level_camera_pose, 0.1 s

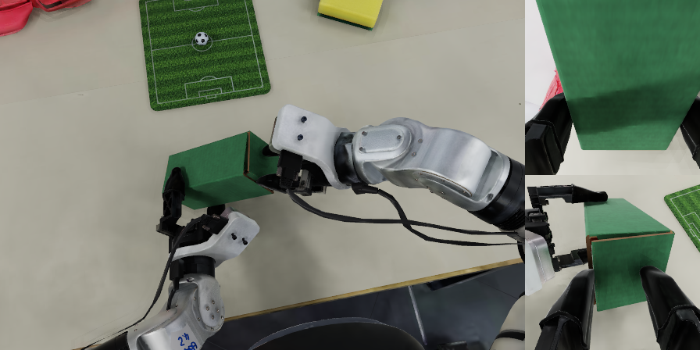R 7 534 210, -77 62 16, 20 -1 98, 34. L -89 609 210, -6 19 98, 59 80 -12, 64. Camera 672, 0 94 35, 100 0 0
R502633302423562516520499598034 L478652303494519598559580488064

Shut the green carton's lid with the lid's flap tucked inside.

R501634301422562511516502599034 L478652303495517598561579489023
